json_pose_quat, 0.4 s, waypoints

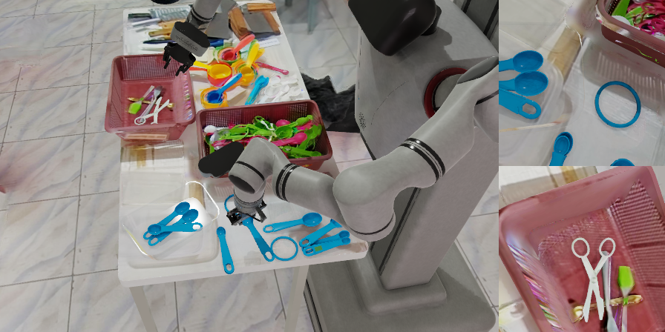R 462 -425 158, 43 -18 -88, 79 -40 47, 31. L 337 73 86, -3 -36 -93, -93 -33 16, 28. Camera 446 683 963, -12 -65 -75, -98 18 1
{"right": {"position": [0.462, -0.425, 0.158], "rotation": [0.196, 0.823, 0.513, 0.141], "gripper": 0.031}, "left": {"position": [0.337, 0.073, 0.086], "rotation": [0.159, 0.811, -0.556, 0.090], "gripper": 0.028}}

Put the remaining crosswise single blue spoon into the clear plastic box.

{"right": {"rotation": [0.197, 0.824, 0.513, 0.140], "gripper": 0.030}, "left": {"position": [0.406, 0.055, 0.098], "rotation": [0.175, 0.904, -0.366, 0.136], "gripper": 0.000}}
